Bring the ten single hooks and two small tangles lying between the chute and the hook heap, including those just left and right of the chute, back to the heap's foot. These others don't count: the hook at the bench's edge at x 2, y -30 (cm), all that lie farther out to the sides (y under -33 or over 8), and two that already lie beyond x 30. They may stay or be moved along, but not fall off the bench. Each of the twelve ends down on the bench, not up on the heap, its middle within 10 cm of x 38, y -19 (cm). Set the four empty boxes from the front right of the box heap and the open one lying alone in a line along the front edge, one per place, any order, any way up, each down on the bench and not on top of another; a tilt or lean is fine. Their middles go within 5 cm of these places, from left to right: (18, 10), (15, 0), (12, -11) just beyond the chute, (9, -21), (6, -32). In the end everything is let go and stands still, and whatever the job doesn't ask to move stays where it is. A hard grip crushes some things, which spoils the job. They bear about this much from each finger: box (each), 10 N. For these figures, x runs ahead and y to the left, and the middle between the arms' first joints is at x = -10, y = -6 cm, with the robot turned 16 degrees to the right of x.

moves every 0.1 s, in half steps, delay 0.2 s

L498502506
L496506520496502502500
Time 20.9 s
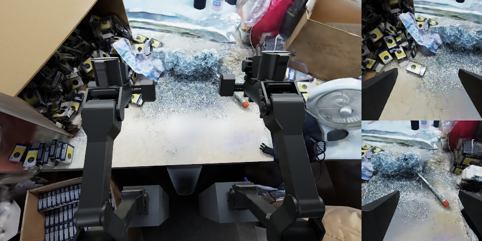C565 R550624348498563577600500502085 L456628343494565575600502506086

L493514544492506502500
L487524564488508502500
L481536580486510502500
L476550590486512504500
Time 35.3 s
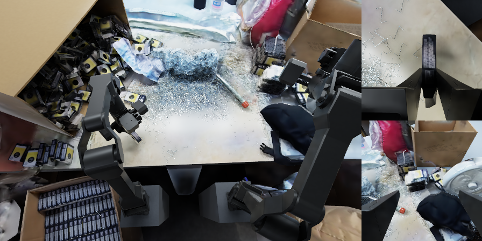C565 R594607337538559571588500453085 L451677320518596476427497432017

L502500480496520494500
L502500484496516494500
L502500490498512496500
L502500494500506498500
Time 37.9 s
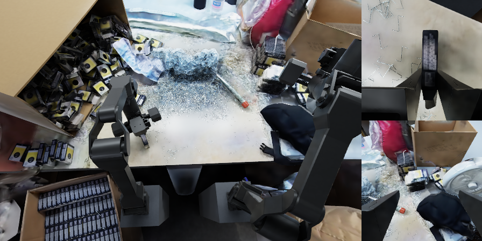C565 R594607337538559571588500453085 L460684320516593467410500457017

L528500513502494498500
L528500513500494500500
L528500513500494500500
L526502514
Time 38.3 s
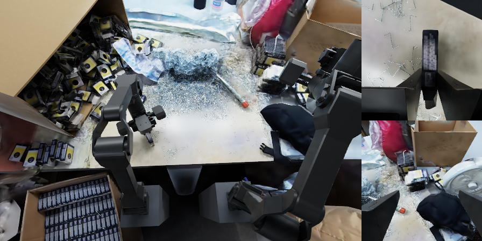C565 R594607337538559571588500453085 L465684323516593468411500454017

L526502512500490498500
L528502513500484500500
L530500513500480500500
L528500513500482500500
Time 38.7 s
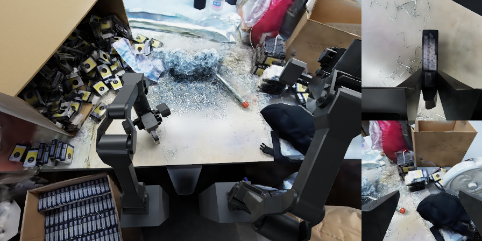C565 R594607337538559571588500453085 L471684325518593469415499447017

L528502513500482498500
L528502515500480498500
L528500515500480500500
L518500510500486500500
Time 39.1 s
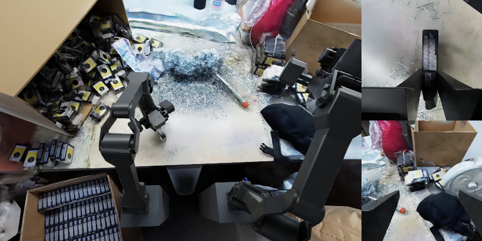C565 R594607337538559571588500453085 L477684328522593472423499437017

L518502510500486500500
L520502514500482498500
L526500520500478500500
L518500514500486500500
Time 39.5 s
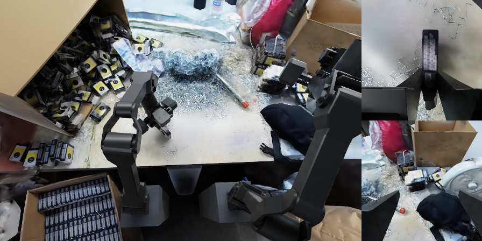C565 R594607337538559571588500453085 L481684330525594475431499428017

L516500514500486500500
L520500518502482498500
L524500522502478498500
L516502514500486500500
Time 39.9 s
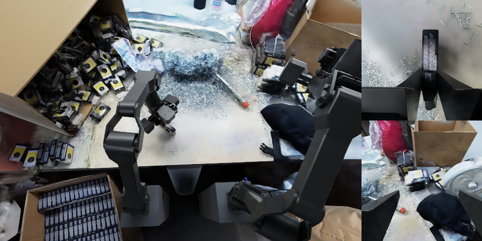C565 R594607337538559571588500453085 L484684332527594477438499421017

L514502516500486500500
L516500520500482500500
L520500524500478500500
L514502516500486500500
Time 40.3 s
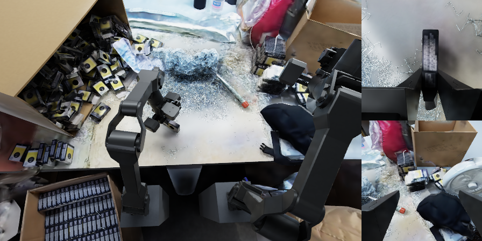C565 R594607337538559571588500453085 L487685336529594481448499415017

L512502518500486498500
L516500522500484498500
L518500526500480500500
L516500524500484500500
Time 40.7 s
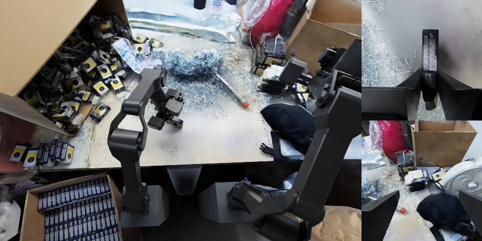C565 R594607337538559571588500453085 L491685340532594485460499408017

L512500524500488500500
L511500528500488500500
L511500530500488500500
L513500530500488500500
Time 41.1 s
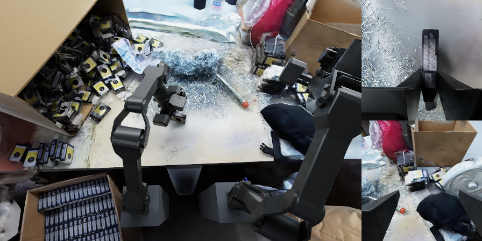C565 R594607337538559571588500453085 L493685344532594488469499405017

L513500530500490500500
L513502528500490500500
L508500518500492500500
L506500520500492498500
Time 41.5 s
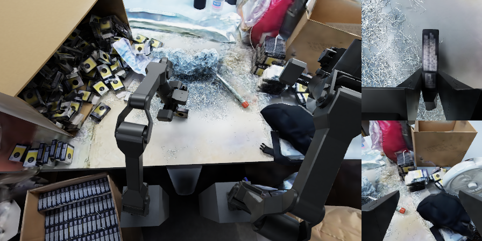C565 R594607337538559571588500453085 L495685350533594491476499403017

L506502526500492500500
L509500532500490500500
L509500530500490500500
L509500528500490500500
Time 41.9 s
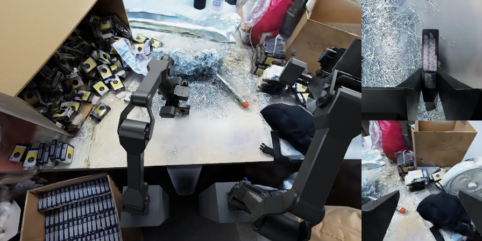C565 R594607337538559571588500453085 L497685356534594493483499401017

L509502528500488500500
L506500520500492500500
L504500522500490500500
L506498526500486500500
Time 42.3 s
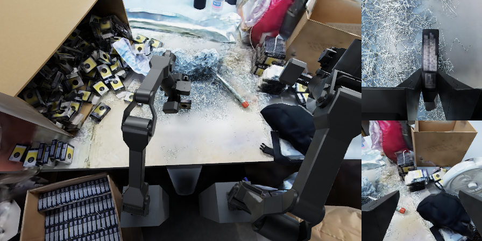C565 R594607337538559571588500453085 L498685361534594496490499400017

L507500530500482500500
L507500530500482500500
L505500530500480500500
L505500532502478500500
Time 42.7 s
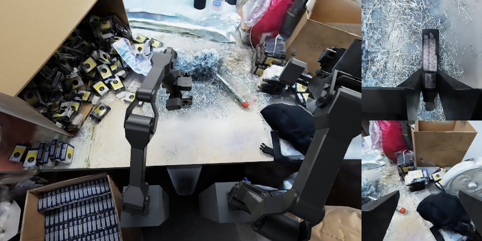C565 R594607337538559571588500453085 L500685366534594499501499400017

L505500532500478498500
L502500522500486500500
L504468498
L504438480
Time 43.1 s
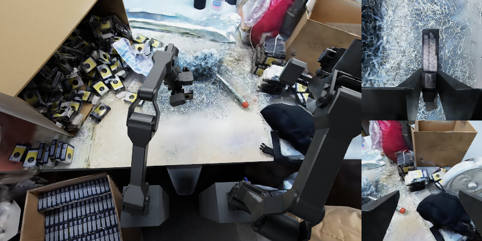C565 R594607337538559571588500453085 L500685372534594504515499401017

L507416454
L509412436
L509448456
L504482484
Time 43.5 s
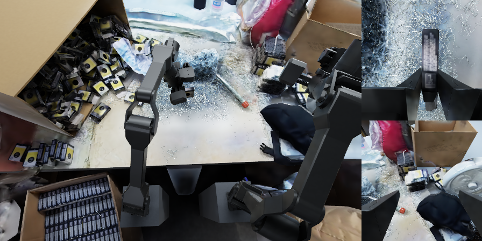C565 R594607337538559571588500453085 L501673365533594504514499401017

hold
hold
hold
hold
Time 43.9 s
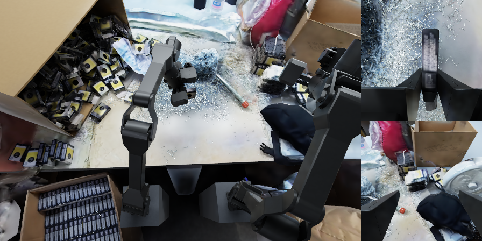C565 R594607337538559571588500453085 L502668361533594504514499401017

L496502498500502500500
L490502490500506500500
L482504476500514502500
L471508461500522506500
L463510449502528508500
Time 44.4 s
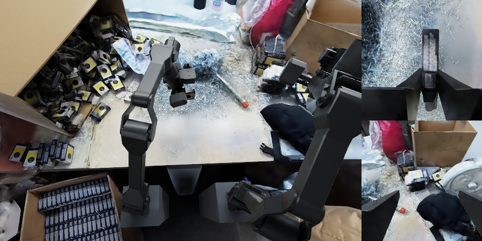C565 R594607337538559571588500453085 L500669359533594503510499401017

L457512439502532506500
L453514429500538506500
L451516419498542506500
L450518411500544504500
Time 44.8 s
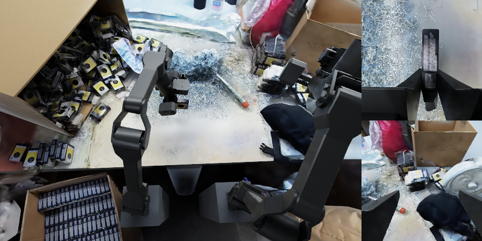C565 R594607337538559571588500453085 L493670349530595497492500400017

L452522403498546502500
L454526399498546502500
L458526399498544500500
L464526399496542498500
